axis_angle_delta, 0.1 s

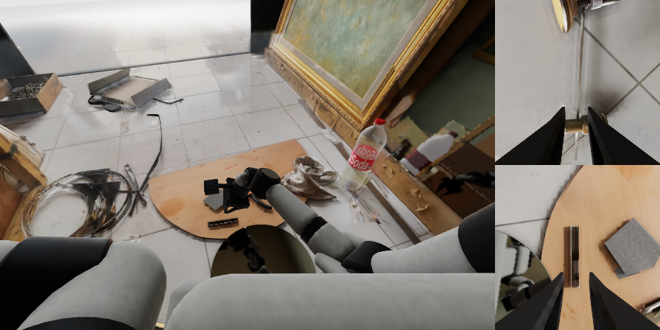R 478 129 99, -6 44 -89, 99 16 1, 27. L 205 397 77, -12 -21 -97, -87 49 0, 24. Base. Camera 64 61 731, 69 0 -72, 0 -100 0

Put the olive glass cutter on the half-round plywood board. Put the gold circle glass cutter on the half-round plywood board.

right position: -0.1 0.0 0.0; rotation: 0.65 0.76 -0.05 0.4; gripper: 2.8
left position: 0.0 0.0 0.0; rotation: -0.50 0.31 0.81 0.1; gripper: 2.5
base: 0.0 0.0 0.0
